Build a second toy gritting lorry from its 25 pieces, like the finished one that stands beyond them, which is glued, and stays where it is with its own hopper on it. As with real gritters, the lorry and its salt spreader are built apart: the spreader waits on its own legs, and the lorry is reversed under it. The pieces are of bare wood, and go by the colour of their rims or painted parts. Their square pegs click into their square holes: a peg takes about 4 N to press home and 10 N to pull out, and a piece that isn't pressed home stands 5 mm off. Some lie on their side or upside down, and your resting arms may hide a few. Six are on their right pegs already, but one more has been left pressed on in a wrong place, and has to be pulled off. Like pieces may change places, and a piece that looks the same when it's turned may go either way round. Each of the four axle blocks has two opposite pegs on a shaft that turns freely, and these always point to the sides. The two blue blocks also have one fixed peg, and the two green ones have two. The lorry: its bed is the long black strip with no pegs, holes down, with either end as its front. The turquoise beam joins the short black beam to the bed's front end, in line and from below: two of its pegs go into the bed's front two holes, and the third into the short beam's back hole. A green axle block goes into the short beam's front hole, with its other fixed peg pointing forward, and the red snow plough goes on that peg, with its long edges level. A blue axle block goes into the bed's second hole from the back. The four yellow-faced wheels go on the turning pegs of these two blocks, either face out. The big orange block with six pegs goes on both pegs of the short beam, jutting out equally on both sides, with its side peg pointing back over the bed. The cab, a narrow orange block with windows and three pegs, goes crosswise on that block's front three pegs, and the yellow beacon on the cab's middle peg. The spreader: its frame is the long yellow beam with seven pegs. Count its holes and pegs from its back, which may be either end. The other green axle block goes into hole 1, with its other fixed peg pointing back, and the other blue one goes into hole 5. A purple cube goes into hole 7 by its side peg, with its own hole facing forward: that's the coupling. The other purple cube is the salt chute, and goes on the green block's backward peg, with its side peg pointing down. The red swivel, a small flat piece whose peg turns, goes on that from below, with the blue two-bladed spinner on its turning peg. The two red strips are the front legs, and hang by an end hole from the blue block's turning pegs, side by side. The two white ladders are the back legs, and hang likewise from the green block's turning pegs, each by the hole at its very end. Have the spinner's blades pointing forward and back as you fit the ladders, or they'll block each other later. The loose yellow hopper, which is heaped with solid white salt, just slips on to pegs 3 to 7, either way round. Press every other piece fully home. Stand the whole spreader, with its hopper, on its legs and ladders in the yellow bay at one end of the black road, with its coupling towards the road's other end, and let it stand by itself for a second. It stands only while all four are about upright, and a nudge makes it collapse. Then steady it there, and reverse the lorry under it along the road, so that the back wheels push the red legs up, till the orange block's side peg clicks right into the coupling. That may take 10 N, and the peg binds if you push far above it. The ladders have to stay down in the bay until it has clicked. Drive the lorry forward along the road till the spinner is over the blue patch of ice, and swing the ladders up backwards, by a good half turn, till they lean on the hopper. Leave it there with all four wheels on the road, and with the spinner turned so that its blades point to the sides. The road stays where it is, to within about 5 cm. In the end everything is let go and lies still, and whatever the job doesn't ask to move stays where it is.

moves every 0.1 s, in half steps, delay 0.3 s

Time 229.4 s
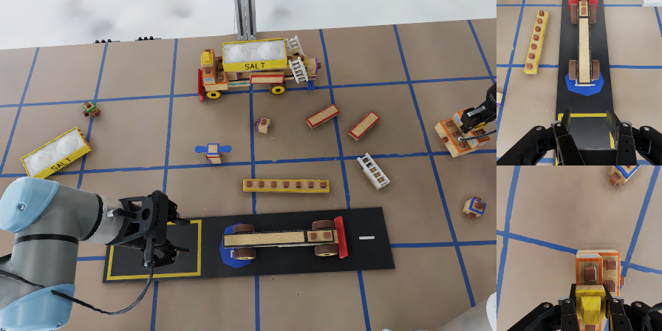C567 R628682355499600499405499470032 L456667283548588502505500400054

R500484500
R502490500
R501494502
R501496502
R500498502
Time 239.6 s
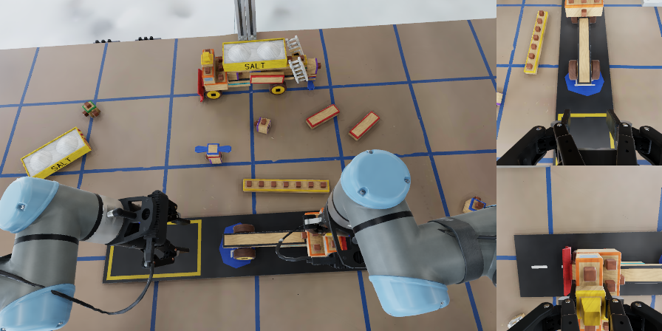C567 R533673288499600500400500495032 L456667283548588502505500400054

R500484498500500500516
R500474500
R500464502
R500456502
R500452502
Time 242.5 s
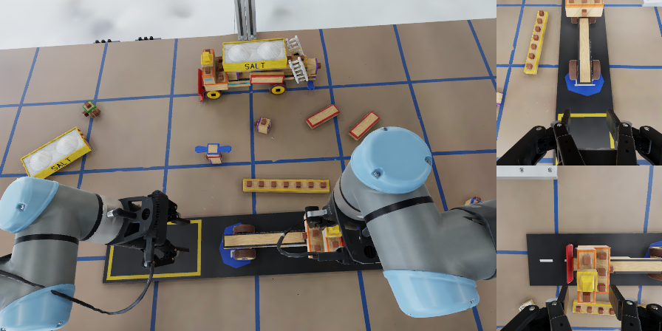C567 R533659288499600500400499491056 L456667283548588502505500400054

R485500566503424513500
R484500568505424513500
R487502567506426512500
R488502561506432512500
R490502551506444510500
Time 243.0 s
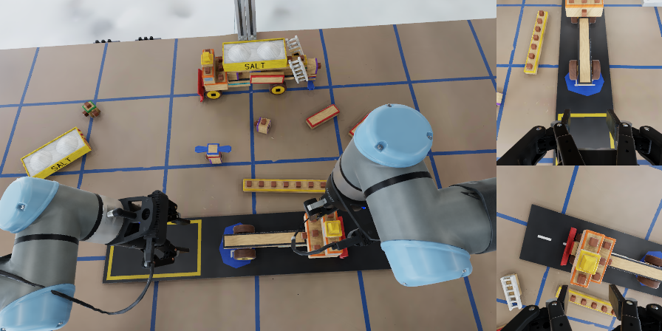C567 R530659296494600499409494460056 L456667283548588502505500400054

R493502539504458507500
R496502526503472505500
R498500516503484503500
R498500508501492502500
R499500506
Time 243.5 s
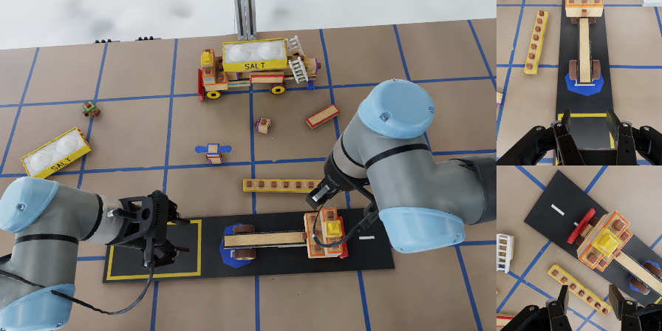C567 R529659305488599499427491432056 L456667283548588502505500400054

hold
hold
hold
R500504502500498500500
R500514510501490502500
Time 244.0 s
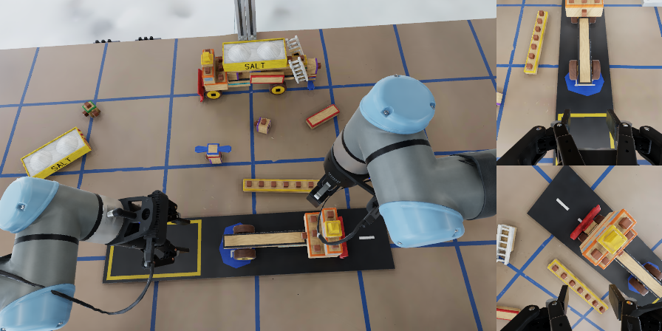C567 R528659306487599499431491429056 L456667283548588502505500400054

R497530520503478503500
R494548534505464505500
R494568544506450508500
R493584550510438511500
R494594554512430511500
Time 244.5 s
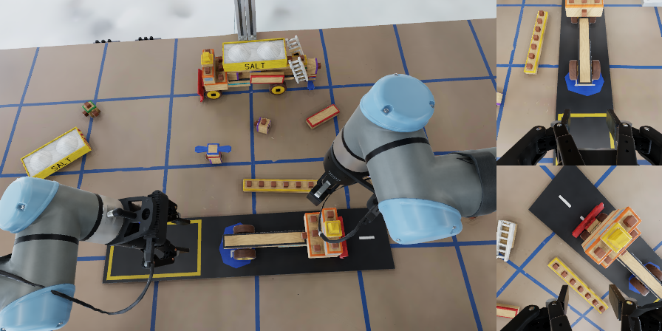C567 R528660308486599500434491426056 L456667283548588502505500400054

R493602556514426511500
R496604552516424512500
R497600549516428512500
R497592540514434511500
R499578533512444509500
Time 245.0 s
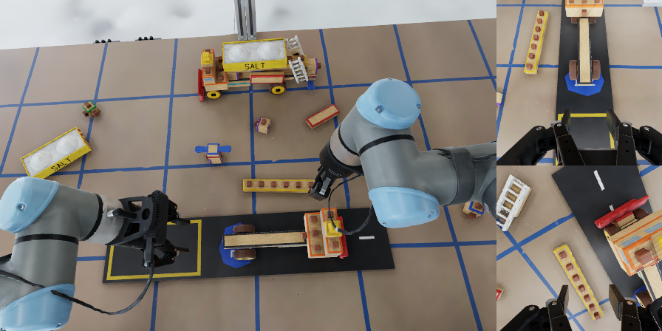C567 R527671315482598500457492410056 L456667283548588502505500400054

R499560522511458507500
R499540512507472504500
R501524504503484503500
R500514500502492500500
R500508498
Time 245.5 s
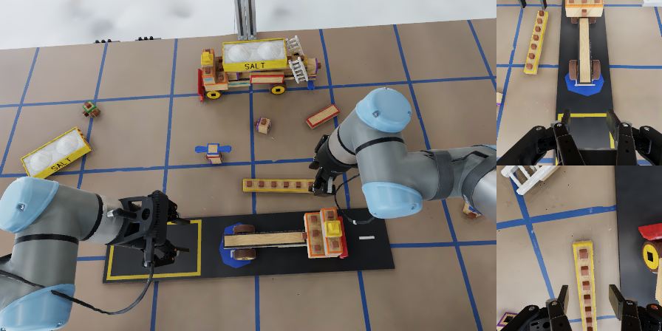C567 R527685322476597500493498400056 L456667283548588502505500400054

R500504498
R501504496
R501502496
hold
hold
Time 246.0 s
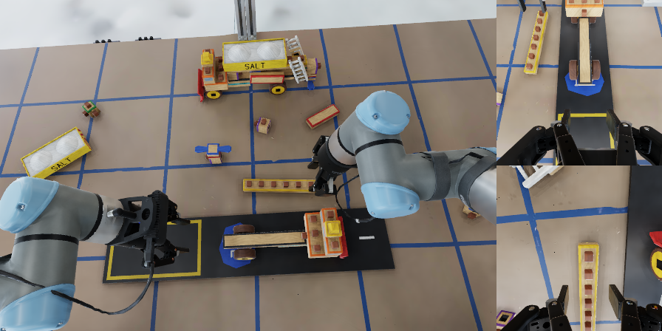C567 R527687323475597501498500400056 L456667283548588502505500400054

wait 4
R500502502
R500504502
R500510502
R500518500
R500524500
R498528500
R498528500
R500522500
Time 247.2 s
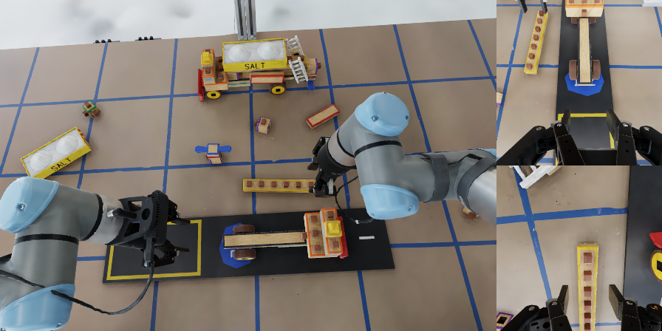C567 R527688323476597500498500400056 L456667283548588502505500400054

R500522500
R500520500
R500520500
R500520500
R500520500
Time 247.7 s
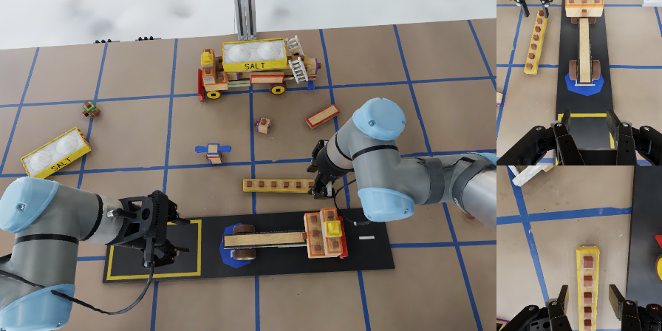C567 R527692323476597500498500400056 L456667283548588502505500400054

R500518500
R500516500
R500516500
R500514500
R500514500
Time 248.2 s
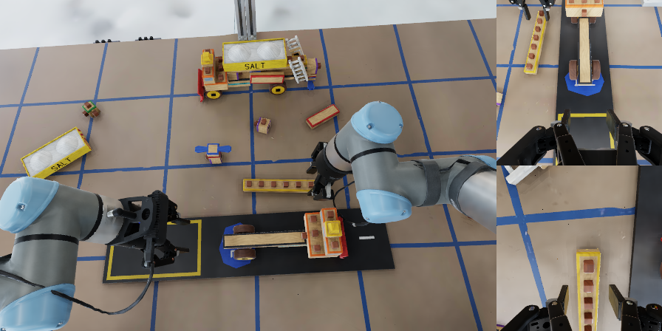C567 R527694323476597500498500400056 L456667283548588502505500400054

R500512500
R500512500
R500512500
R500512500
R500510500
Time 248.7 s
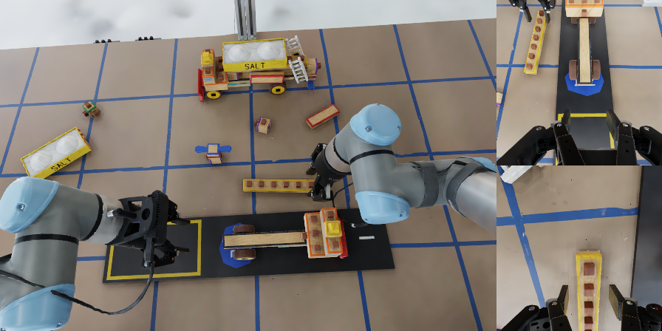C567 R527696323476597500498500400056 L456667283548588502505500400054

R500510500
R500510500
R500510500
R500510500
R500510500
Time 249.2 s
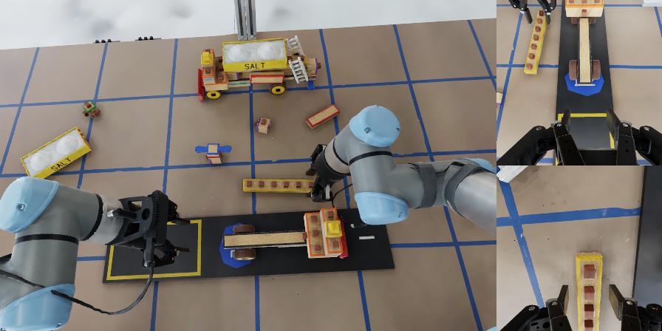C567 R527697323476597500498500400056 L456667283548588502505500400054

R500508500500500502460
R500506500500500502460
R500506500500500502460
R500504500
R500504500500500500460
